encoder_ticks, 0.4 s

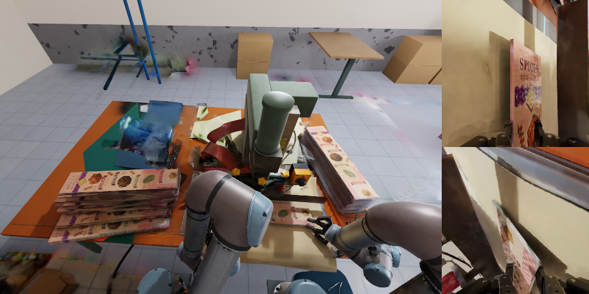R joints -133 -115 -140 -36 155 -168, 317 -386 33, 51 77 -38, -64 5 -76, 30. L joints -123 -128 -158 63 119 69, 323 24 34, 79 5 -62, 62 -1 79, 30. Camera -66 24 954, 69 4 -72, 6 -100 0
533,737,452,1640,3816,134,30,654,588,246,2761,3396,2833,30

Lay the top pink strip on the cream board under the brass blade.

480,826,459,1446,3793,24,60,574,702,223,2634,3453,2769,60
